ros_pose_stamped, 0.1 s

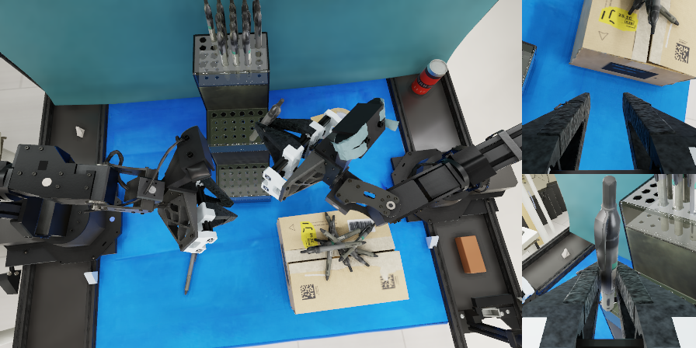R 48 -8 385, 73 68 -11, 65 -73 -23, 8. L -56 63 286, -10 -71 -70, -92 -20 33, 22. Camera -146 18 779, 29 -3 -96, -11 -99 0
right_pose: {position: {x: 0.0482, y: -0.0085, z: 0.3850}, orientation: {x: -0.719, y: -0.192, z: -0.589, w: 0.316}}
right_gripper: {position: 0.0077}
left_pose: {position: {x: -0.0564, y: 0.0633, z: 0.2856}, orientation: {x: 0.754, y: -0.531, z: 0.176, w: 0.346}}
left_gripper: {position: 0.0221}

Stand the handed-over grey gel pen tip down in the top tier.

right_pose: {position: {x: 0.0741, y: -0.0119, z: 0.3937}, orientation: {x: -0.737, y: -0.198, z: -0.578, w: 0.289}}
right_gripper: {position: 0.0000}
left_pose: {position: {x: -0.0783, y: 0.0758, z: 0.2447}, orientation: {x: 0.805, y: -0.495, z: 0.114, w: 0.308}}
left_gripper: {position: 0.0232}
